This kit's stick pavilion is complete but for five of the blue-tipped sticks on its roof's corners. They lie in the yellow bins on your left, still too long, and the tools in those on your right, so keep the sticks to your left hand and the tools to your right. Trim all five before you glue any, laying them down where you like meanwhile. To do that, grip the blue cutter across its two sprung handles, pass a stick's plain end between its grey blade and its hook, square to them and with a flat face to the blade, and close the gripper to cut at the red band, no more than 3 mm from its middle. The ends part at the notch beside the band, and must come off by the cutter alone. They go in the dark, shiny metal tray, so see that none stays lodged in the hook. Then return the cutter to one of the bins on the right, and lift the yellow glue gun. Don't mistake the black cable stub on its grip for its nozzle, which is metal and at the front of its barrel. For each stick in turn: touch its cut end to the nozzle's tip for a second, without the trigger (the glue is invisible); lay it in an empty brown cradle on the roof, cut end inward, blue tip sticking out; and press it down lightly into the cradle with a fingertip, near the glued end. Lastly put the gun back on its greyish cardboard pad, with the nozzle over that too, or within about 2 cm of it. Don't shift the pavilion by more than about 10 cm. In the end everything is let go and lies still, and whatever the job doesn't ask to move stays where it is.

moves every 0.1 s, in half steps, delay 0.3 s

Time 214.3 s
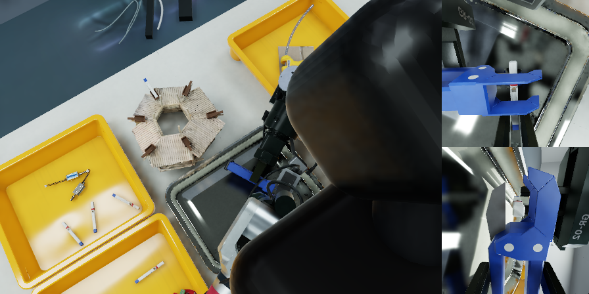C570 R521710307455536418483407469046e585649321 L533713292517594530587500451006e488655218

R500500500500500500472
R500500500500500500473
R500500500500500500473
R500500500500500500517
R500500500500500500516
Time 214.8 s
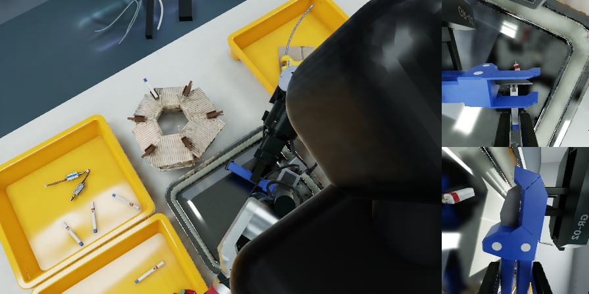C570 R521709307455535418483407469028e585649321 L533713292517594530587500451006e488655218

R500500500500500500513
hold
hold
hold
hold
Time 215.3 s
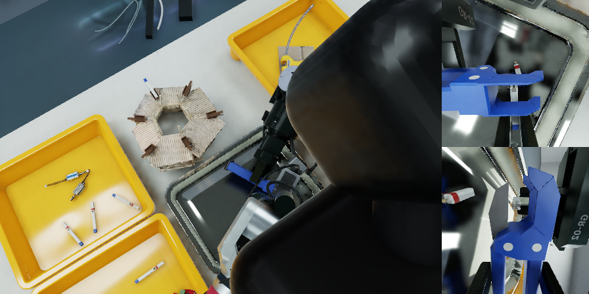C570 R521709307455536418483407469045e585649321 L533713292517594530587500451006e488655217

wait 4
L492502484e493496485
L477506457e481488455
L472510446e479484446
L483506468e491492471
L496502492
hold
hold
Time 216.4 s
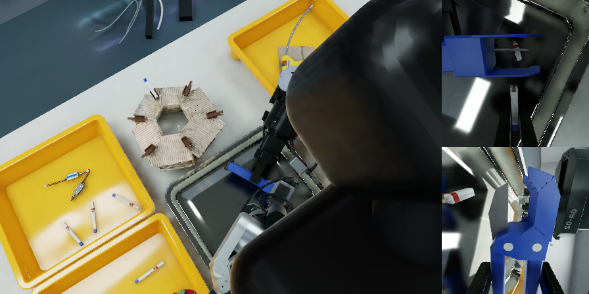C570 R521709307455536418483407469045e585649321 L529714286517594530587500451006e485653211

hold
L484504506496490502495e505504506
L442510523485466507495e518510523
L397514535474438509495e533516540
L382510529468418507495e542516552
L395506507463416503495e544514553
L428502488467428499495e538510547
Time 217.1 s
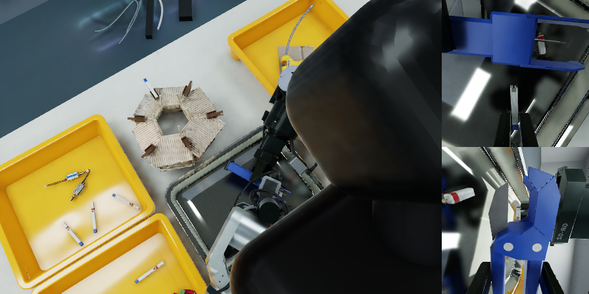C570 R521709307455536418483407469045e585649321 L521715288509596525595500468006e488654213

L462500488478452497495e524504529
L487500494490482497495e510502514
hold
hold
hold
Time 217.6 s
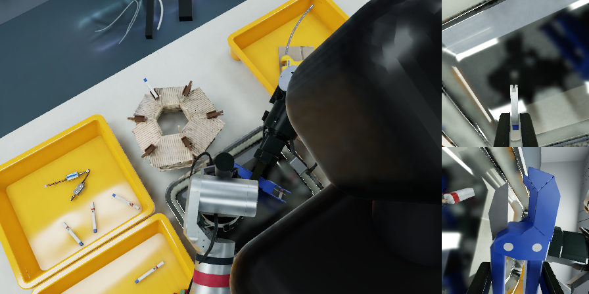C570 R521709307455536418483407469045e585649321 L501716288500600501597500525006e496657223

hold
L500508500
L500514500
L500516500e470496501
L500512500e460496501
L496508499
L500508500
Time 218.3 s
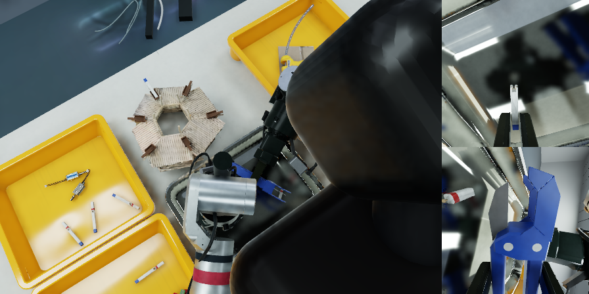C570 R521709307455536418483407469045e585649321 L501718288500600500596500526006e496657224

L501508498
L501506498e469494502
L501502498502500501515e469494502
L496500499502502501515
L502500501500500500511
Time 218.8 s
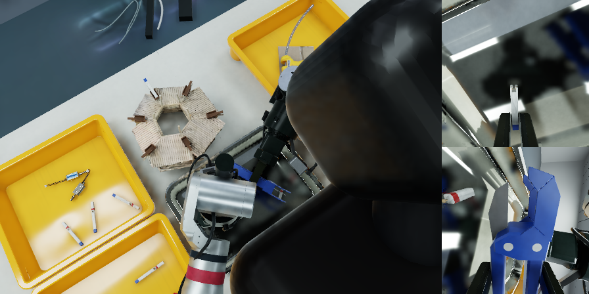C570 R521709307455536418483407469045e585649321 L501720288500600500596500526006e491656225

hold
hold
hold
hold
L500488500
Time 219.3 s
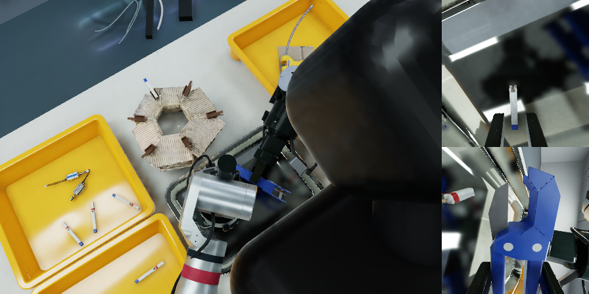C570 R521709307455536418483407469045e585649321 L501720288500600500596500526019e488656225

L500476500
L499470502
L499478502e474494506
L499490502e474494506
hold
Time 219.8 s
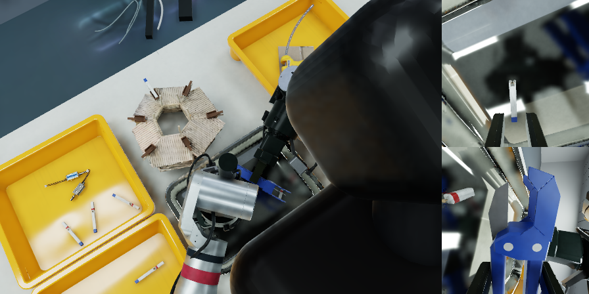C570 R521709307455536418483407469045e585649321 L501717288500600500597500526019e487655225

hold
hold
L496498499503506500500e492498497
L480494493504518501500e471492489
L462488485503534502500e448482480
L449480479505550503500e429472476
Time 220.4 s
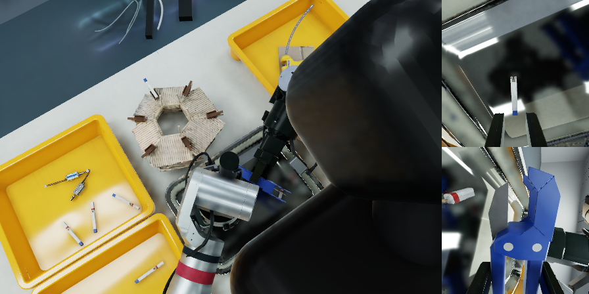C570 R521709307455536418483407469045e585649321 L501715288500600501597500526019e483654225

L443470470505560503500e414458469
L441464458501566506500e408446467
L446460452501570506500e408436467
L455458446498570503500e415428467
L463458442494564501500e428426471
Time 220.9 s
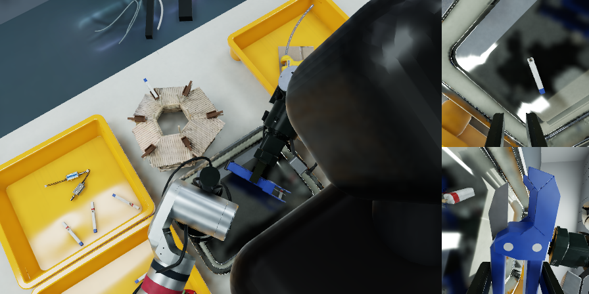C570 R521709307455536418483407469045e585649321 L490710282500600504599501484019e467647220

L471462448494554501500e443432477
L480470456494540501500e458446483
L490482473497524500500e477466491
L496492492500508500500e492486497
hold
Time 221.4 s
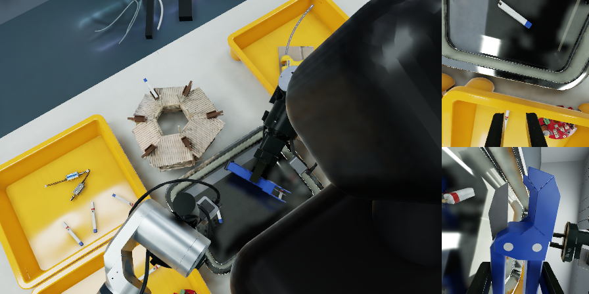C570 R521709307455536418483407469045e585649321 L481700268500600501574501433019e449631212

hold
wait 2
L491508496498502499500e499498494
L470530484497506498500e498488474
L439556462497508498500e499472453
L413568443498510499500e498460440
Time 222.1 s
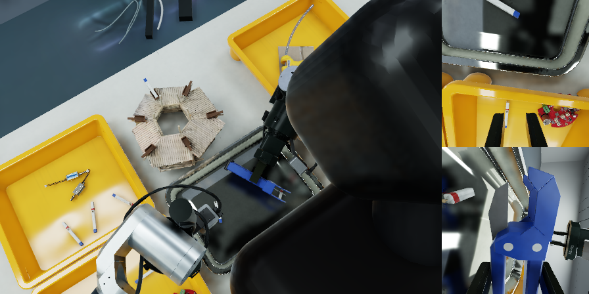C570 R521709307455536418483407469045e585649321 L480698266501600500569500427019e446626210

L398564430499510502500e498454440
L404548432498510506500e499460453
L433528450498506506500e500472473
L472512478e501488488
L493504493
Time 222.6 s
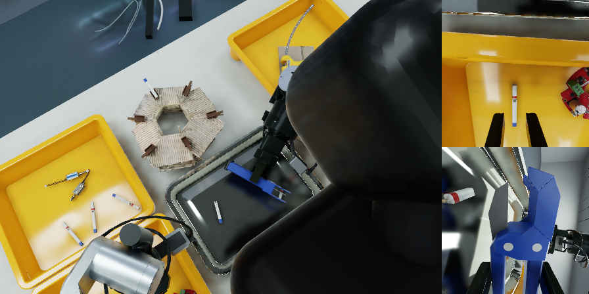C570 R521709307455536418483407469045e585649321 L461712256502600501560499420019e446619200

hold
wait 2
L500512497
L498520499
L501522498
L502520501
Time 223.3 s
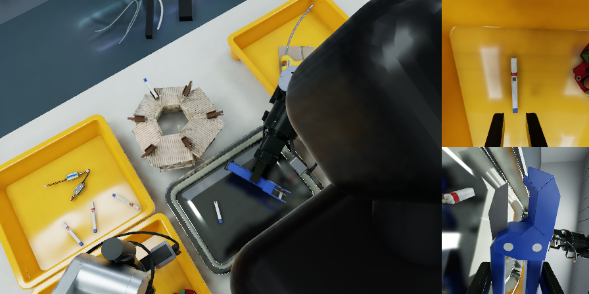C570 R521709307455536418483407469045e585649321 L455714251500600500559500419019e446616197

L501516498500502500500
L501512498
L501512498
L500508500
L500504500
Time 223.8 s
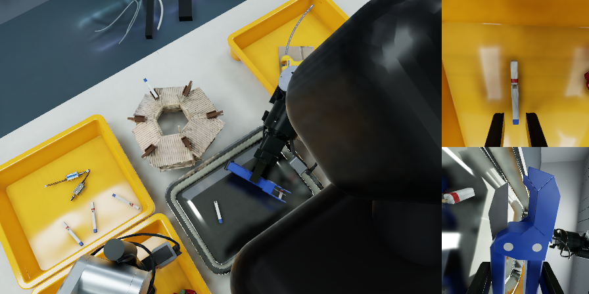C570 R521709307455536418483407469045e585649321 L455719251500600500559500419019e447619197

L500502500500500500481
L501502498500500500481
L501502498500500500493
L501502498498500499495
L501502498498500499495
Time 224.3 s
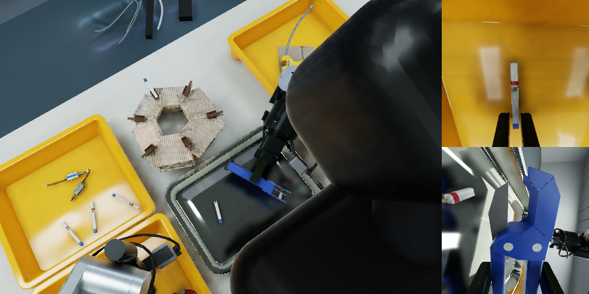C570 R521709307455536418483407469045e585649321 L455720251500600500559500419007e448620198

L501502498500500500495
L501490498
L501478498
L499468502
L499468502
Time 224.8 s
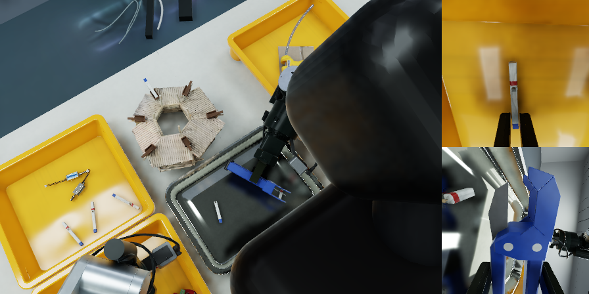C570 R521709307455536418483407469045e585649321 L455720251500600500559500419006e447620198

L497480500
L498492499
hold
hold
hold
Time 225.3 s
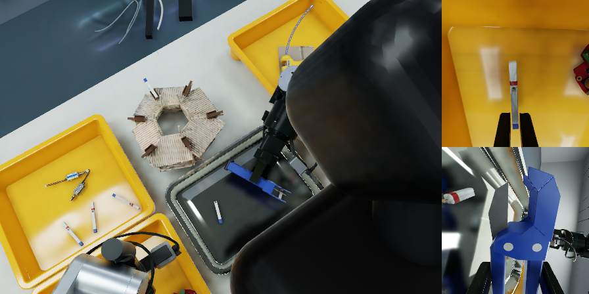C570 R521709307455536418483407469045e585649321 L455715251500600500559500419006e446616197

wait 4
L509482511e497496505
L531444532501498498495e488490514
L546414545e482484519
L537428534e486486517
L516466516e493494510
L502492504
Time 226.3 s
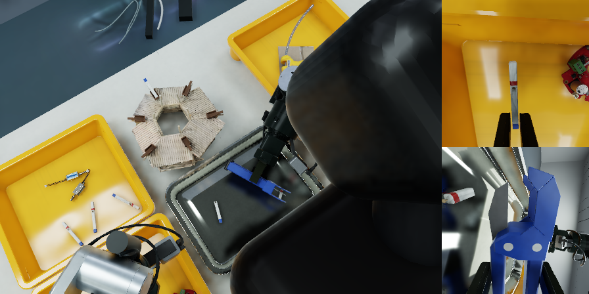C570 R521709307455536418483407469045e585649321 L460707254501600499560499420006e445615198

hold
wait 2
L518504505502496497495e507516500
L564510516509486491495e526548494
L614510529513474485495e554582489
L634500539517466480495e574596486
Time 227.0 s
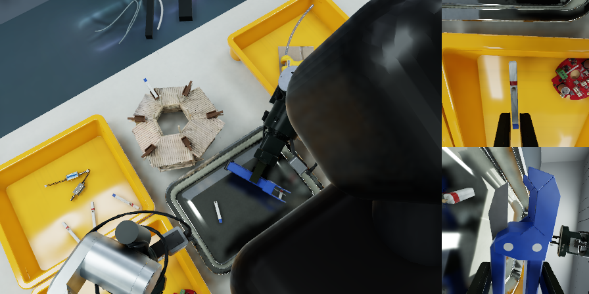C570 R521709307455536418483407469045e585649321 L464700257501600501560500420006e444615199

L620490541517466480495e577584488
L577486530512476486495e556554493
L531492512503490495495e524522497
L506500502
hold
